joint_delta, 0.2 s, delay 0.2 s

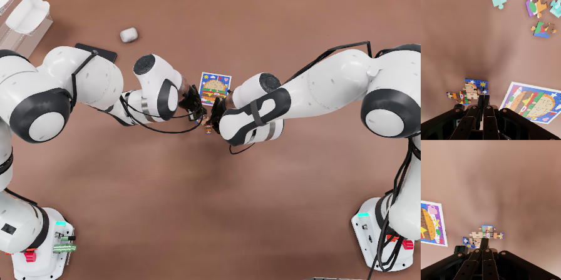R joints 32 32 27 -128 39 182 102, 341 -1 33, 7 43 -90, -100 -1 -8, 0. L joints -34 33 -21 -122 -44 171 -98, 384 22 31, 0 -43 -90, 100 2 -1, 0. Camera -187 17 1302, 34 -1 -94, -3 -100 0

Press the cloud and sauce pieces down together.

R497498509486528529484500 L495502503502504500493501
